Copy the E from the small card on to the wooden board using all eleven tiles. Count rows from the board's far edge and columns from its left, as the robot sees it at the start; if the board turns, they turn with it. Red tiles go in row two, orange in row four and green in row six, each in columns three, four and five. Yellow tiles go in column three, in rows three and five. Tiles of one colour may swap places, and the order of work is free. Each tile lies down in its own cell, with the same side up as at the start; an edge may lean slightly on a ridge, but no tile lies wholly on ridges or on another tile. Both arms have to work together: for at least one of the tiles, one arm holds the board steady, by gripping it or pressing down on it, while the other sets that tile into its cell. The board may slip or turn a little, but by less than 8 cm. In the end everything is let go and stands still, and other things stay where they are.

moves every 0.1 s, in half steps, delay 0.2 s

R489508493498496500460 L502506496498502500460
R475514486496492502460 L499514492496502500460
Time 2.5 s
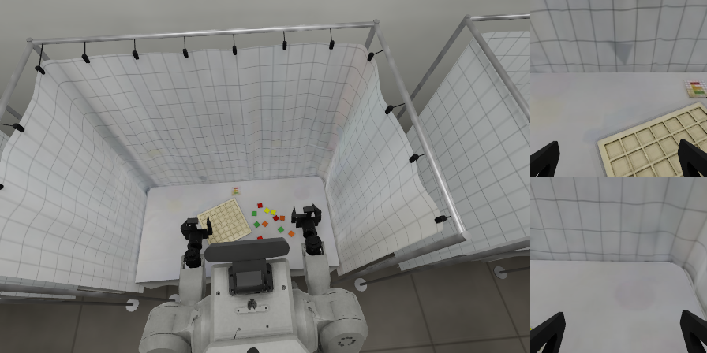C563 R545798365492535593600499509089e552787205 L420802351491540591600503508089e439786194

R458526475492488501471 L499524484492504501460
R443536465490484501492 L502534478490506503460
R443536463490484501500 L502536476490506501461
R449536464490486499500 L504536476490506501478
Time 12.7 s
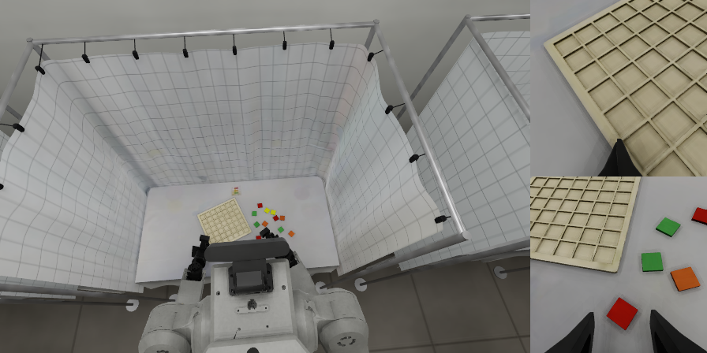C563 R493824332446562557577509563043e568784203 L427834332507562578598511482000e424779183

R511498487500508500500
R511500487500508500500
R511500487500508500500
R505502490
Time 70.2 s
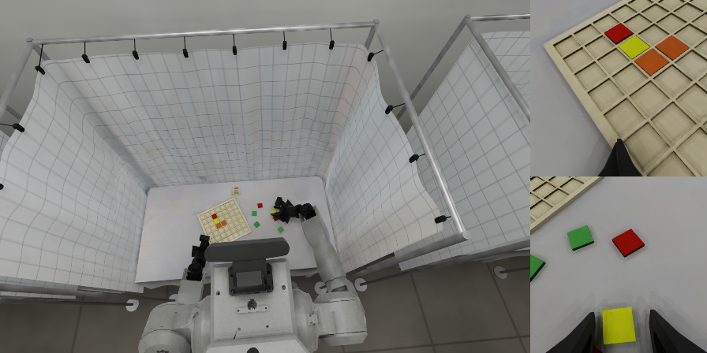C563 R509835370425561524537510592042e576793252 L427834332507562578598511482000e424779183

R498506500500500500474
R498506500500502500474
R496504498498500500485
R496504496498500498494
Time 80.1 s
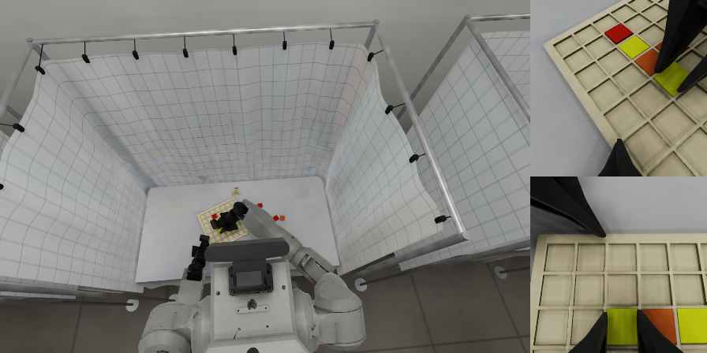C563 R441834343442576472455499589024e551791285 L427834332507562578598511482000e424779183

R498480500
R509470509498504502500
R523466516496508502500
R544474528496514504512
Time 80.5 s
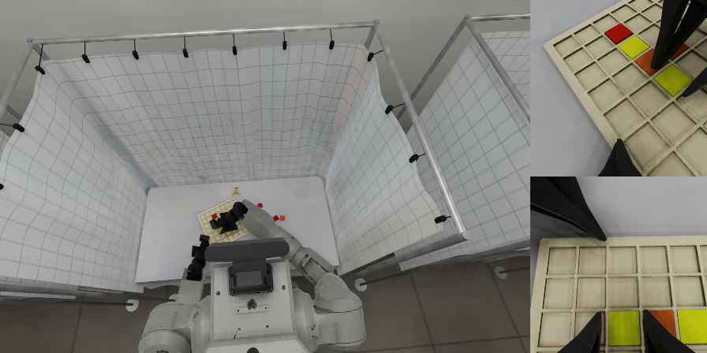C563 R440832343442576472456500590032e552791284 L427834332507562578598511482000e424779183

R565488537494518506512
R564500531494516504508
R562506527494514502500
R560502529494516504500
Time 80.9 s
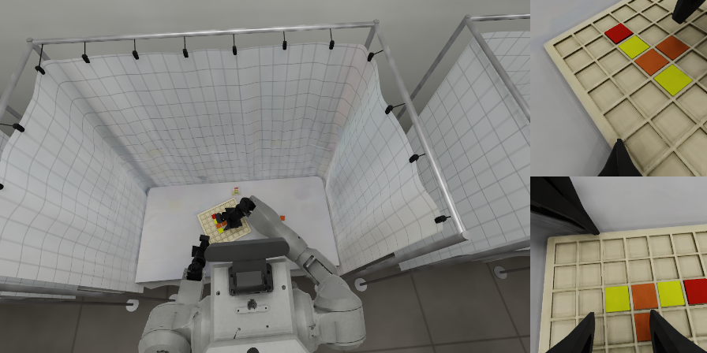C563 R448827348436573474464501593042e556791283 L427834332507562578598511482000e424779183

R560500533494516506500
R563500535496516506500
R565502535496518506500
R566504533496516504500
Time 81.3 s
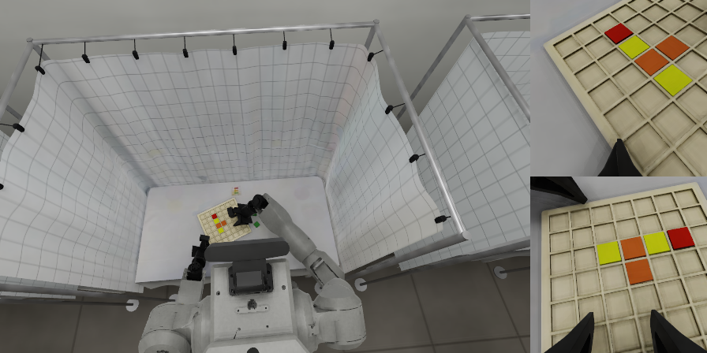C563 R459827354432569478473504596043e562791280 L427834332507562578598511482000e424779183

R564508531494516504500
R558506531496516506500
R552508528496516506500
R533508515496508504500
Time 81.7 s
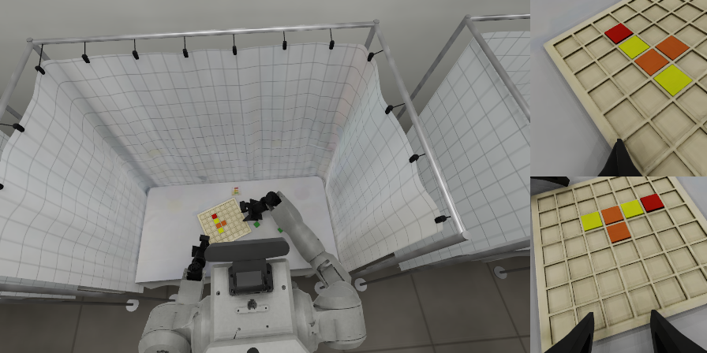C563 R471827361427566484484506599043e567791277 L427834332507562578598511482000e424779183

R527512512498508502500
R525508516498510504500
R525508514498510504500
R519508510498506502500
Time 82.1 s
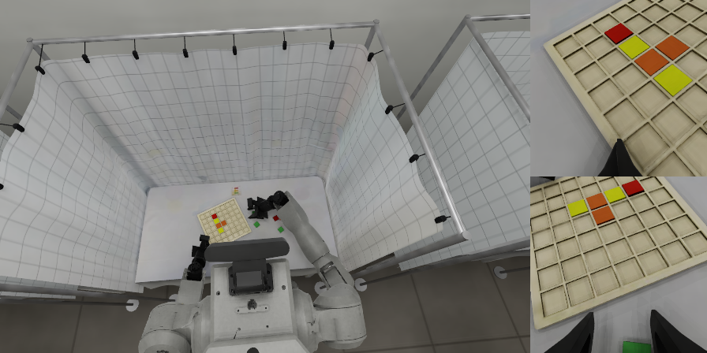C563 R478829365424564488491508599043e570791275 L427834332507562578598511482000e424779183

R515506507498506502500
R513504509
R515506509500504502500
R513506509500504502500
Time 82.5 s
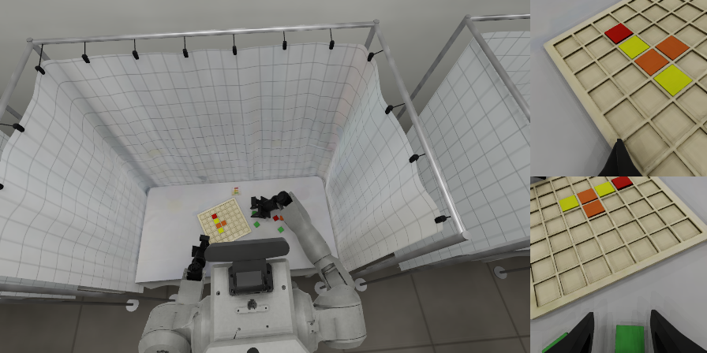C563 R481830366422562491495509599043e570791274 L427834332507562578598511482000e424779183

R515508509498506502500
R511506507
R506502504
hold
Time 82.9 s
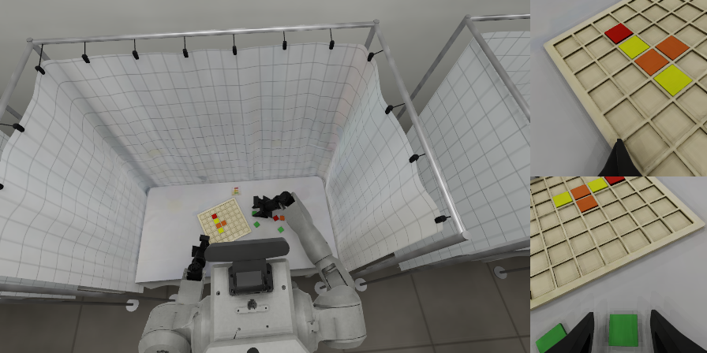C563 R483831368421561492498510599043e570792273 L427834332507562578598511482000e424779183

R502498502
R502498502
R502498502
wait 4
R496506498500500500495
R492512495500500500495
R491516493
R492512493
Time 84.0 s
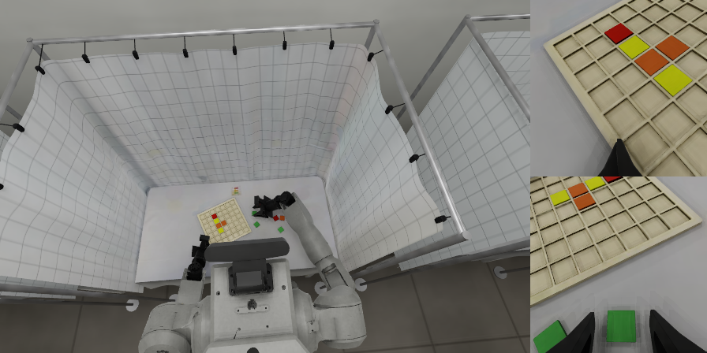C563 R484832368421561493499510600040e570792273 L427834332507562578598511482000e424779183

R494512496
R494514496
R494514496
R494512496
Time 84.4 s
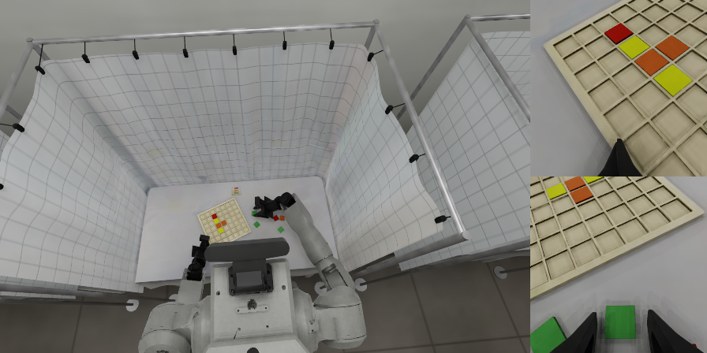C563 R484834368421561493499510600039e570792273 L427834332507562578598511482000e424779183

R494510498
R496506498500500500477
R496506498500500500477
R496506496498500500489
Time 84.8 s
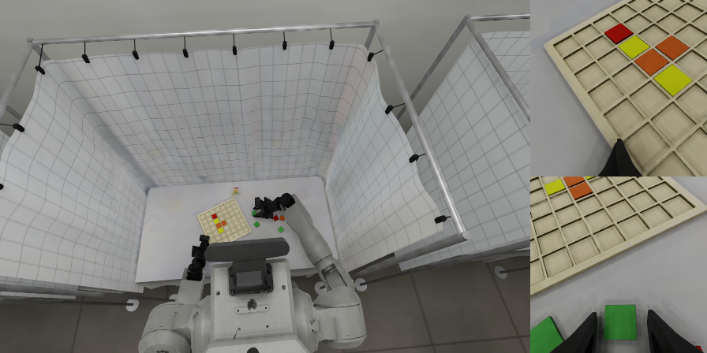C563 R484835368421561494500509600033e570792272 L427834332507562578598511482000e424779183

R496506496500500498494
R496506494500500498494
R496504494498498500494
R496504494498498500504
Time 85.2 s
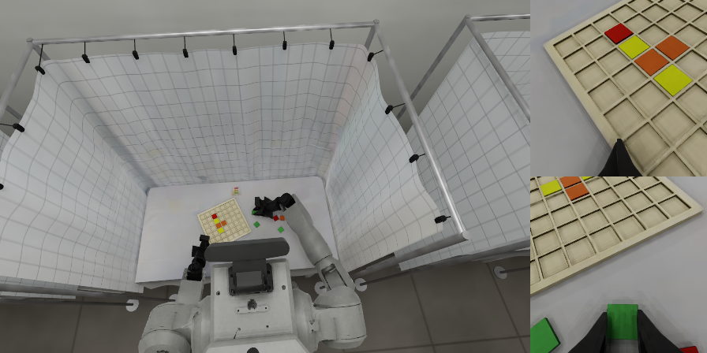C563 R484836369421561495500509600023e570792272 L427834332507562578598511482000e424779183

R498504496
R498504496
R498504498
R498504498
R498504498
R498504498
R498504498
hold
R498504498
R498504498
R498504498
R498504498
R498486498
R498470498
R489452489502494500500
R481440488504490500500
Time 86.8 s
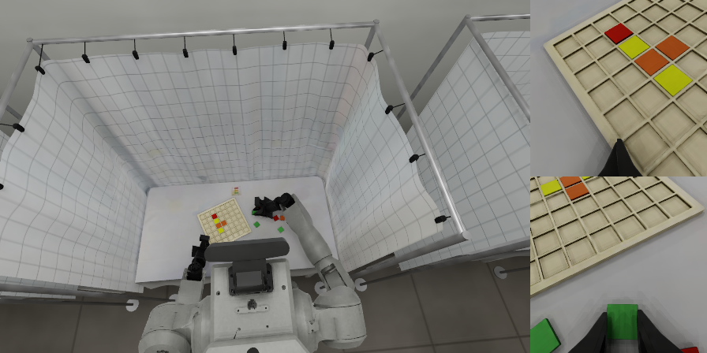C563 R484835368421562494500510599023e570792273 L427834332507562578598511482000e424779183

R463450481506484500500
R452466474508480499500
R455472480508482499500
R454476478506482498500
